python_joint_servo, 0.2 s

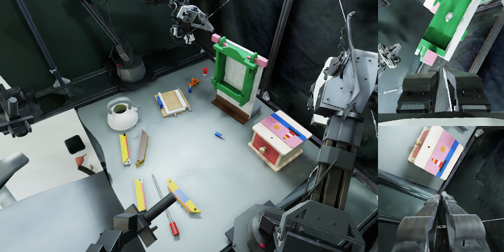R joints -56 -39 12 1 89 90, 181 -329 357, 37 27 -89, 73 51 45, 0. L joints 61 -26 37 -75 46 -121, 236 163 324, 22 -93 -30, 82 34 -46, 3. Camera -311 -529 794, 35 55 -76, 84 -55 -1
right.servo_j([-0.981, -0.680, 0.215, 0.023, 1.548, 1.573])
right.gripper.move(0.000)
left.servo_j([1.071, -0.454, 0.649, -1.313, 0.795, -2.115])
left.gripper.move(0.003)

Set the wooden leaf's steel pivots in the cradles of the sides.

right.servo_j([-0.973, -0.662, 0.201, 0.012, 1.538, 1.563])
left.servo_j([1.215, -0.528, 0.656, -1.269, 0.969, -2.123])
left.gripper.move(0.006)
